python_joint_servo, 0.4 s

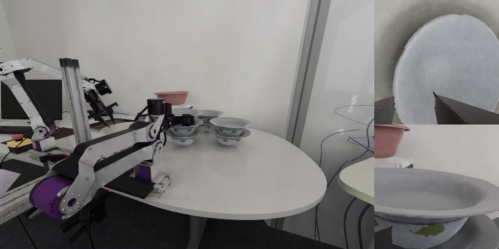R joints -3 2 0 0 -1 -6, 240 -300 191, 100 -2 -6, -1 -99 11, 89. L joints -49 75 50 -42 -6 -99, 206 85 134, 35 -22 -91, 71 -56 41, 25. Camera -372 -583 348, 90 36 -27, 37 -93 0
right.servo_j([-0.044, 0.039, 0.004, 0.000, -0.016, -0.113])
right.gripper.move(0.089)
left.servo_j([-0.856, 1.304, 0.881, -0.740, -0.111, -1.730])
left.gripper.move(0.025)

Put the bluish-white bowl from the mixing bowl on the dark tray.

left.servo_j([-0.875, 1.380, 0.914, -0.746, -0.094, -1.790])
left.gripper.move(0.024)
